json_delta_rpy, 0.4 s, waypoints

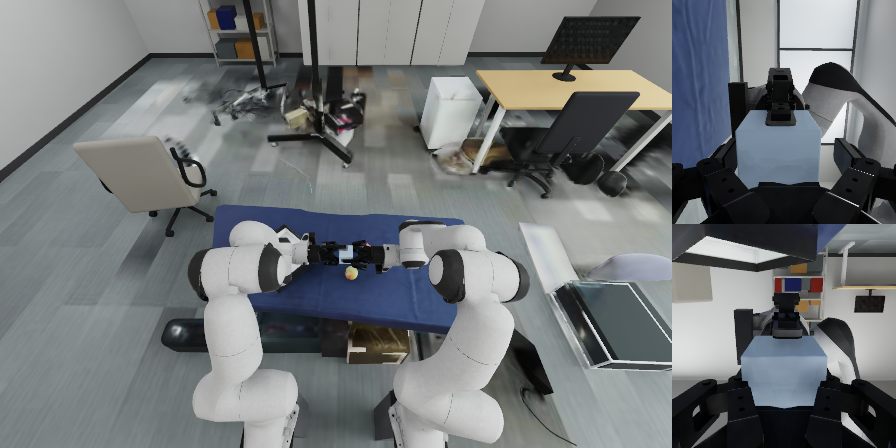R 512 -1 219, 0 100 0, -100 0 0, 43. L 510 -5 224, -1 -100 3, 1 3 100, 82. Camera -94 12 1149, 64 2 -77, 3 -100 -1

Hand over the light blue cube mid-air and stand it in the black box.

{"right": {"rotation": {"roll": -0.2, "pitch": 0.1, "yaw": 0.0}, "grip": 0.04}, "left": {"position": {"x": 1.5, "y": -1.3, "z": -4.7}, "rotation": {"roll": 1.8, "pitch": -0.2, "yaw": 0.7}, "grip": 0.25}}
